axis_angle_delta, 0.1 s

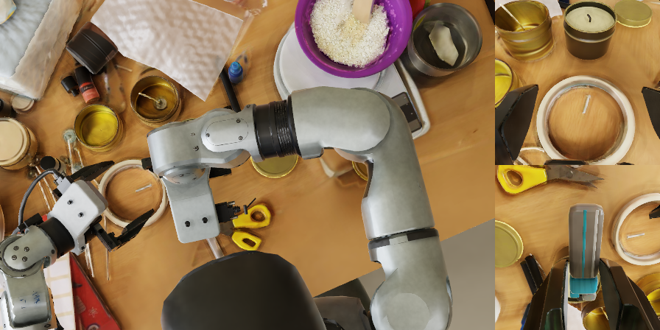R 240 17 106, -5 0 -100, 18 98 -1, 21. L 261 108 58, 28 -84 -47, -95 -32 1, 82. Camera 105 -8 963, 14 -5 -99, -36 -93 0

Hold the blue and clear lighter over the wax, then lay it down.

right position: 1.7 -0.8 0.5; rotation: 0.07 0.06 -1.00 6.9; gripper: 1.0
left position: 0.6 -2.6 -1.1; rotation: 0.23 0.97 -0.10 0.4; gripper: 7.6
